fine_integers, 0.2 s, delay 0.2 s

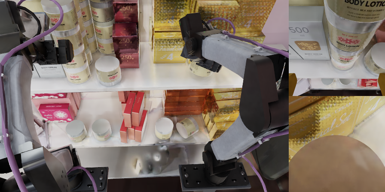R 364 -235 88, 62 -45 -64, -61 -79 -3, 90. L 271 267 198, 82 0 -57, 1 -100 1, 93. Camera -245 8 567, 67 -2 -75, -4 -100 0
36439,-23503,8846,24932,-8692,11838,9029,27088,26658,19751,27782,210,14456,9300

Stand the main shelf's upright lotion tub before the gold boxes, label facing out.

35294,-21318,10520,20747,-11720,11927,7322,27090,26655,19761,27779,207,14461,9300
